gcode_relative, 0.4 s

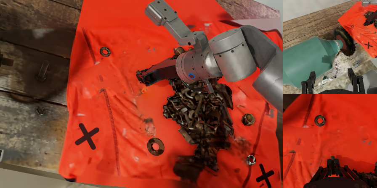R 529 -13 23, 24 29 -93, 76 -65 -1, 8. L 256 433 298, 75 -32 -58, -38 -92 2, 72. Camera 76 237 727, 48 -30 -83, 9 -92 38

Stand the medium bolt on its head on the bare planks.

T1 G91 G1 X-31.9 Y-1.6 Z0.2 A0.2 B-0.1 C29.1 S2.4
